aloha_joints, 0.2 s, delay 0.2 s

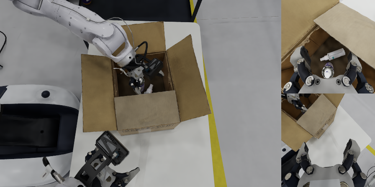R joints -57 -39 76 -121 -34 -11 60, 431 -188 292, 51 50 -70, 70 -72 0, 107. L joints 38 -64 -47 -81 61 -11 -30, 541 59 155, 61 -53 -58, -69 -72 -6, 107. Camera 482 -195 813, 1 33 -94, 100 -4 0
[0.669, -1.123, -0.813, -1.406, 1.058, -0.197, -0.528, 1.00, -0.994, -0.682, 1.321, -2.104, -0.593, -0.187, 1.041, 1.00]

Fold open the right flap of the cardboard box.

[0.620, -1.201, -0.856, -1.524, 0.974, -0.058, -0.775, 1.00, -0.994, -0.682, 1.321, -2.104, -0.593, -0.187, 1.041, 1.00]
